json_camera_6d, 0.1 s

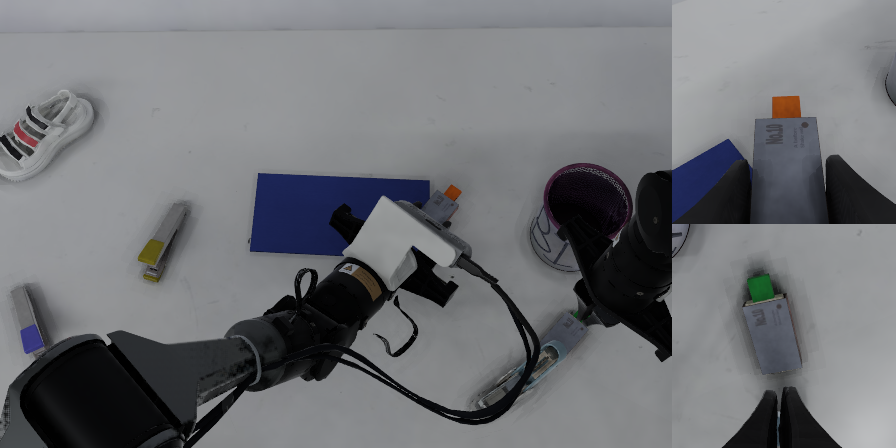R 244 85 815, -6 44 89, 54 77 -34, 0. L 94 1 905, 57 -46 68, 78 57 -26, 30. Camera 868, 0 -44 -90
{"right": {"position": [0.244, 0.085, 0.815], "rotation": [0.841, -0.460, 0.286, 0.538, 0.770, -0.344], "gripper": 0.000}, "left": {"position": [0.094, 0.001, 0.905], "rotation": [0.265, -0.682, -0.682, 0.781, 0.567, -0.263], "gripper": 0.030}}

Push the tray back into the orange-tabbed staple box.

{"right": {"position": [0.245, 0.094, 0.823], "rotation": [0.831, -0.457, 0.317, 0.552, 0.748, -0.368], "gripper": 0.000}, "left": {"position": [0.104, -0.038, 0.911], "rotation": [0.231, -0.696, -0.680, 0.828, 0.507, -0.238], "gripper": 0.024}}
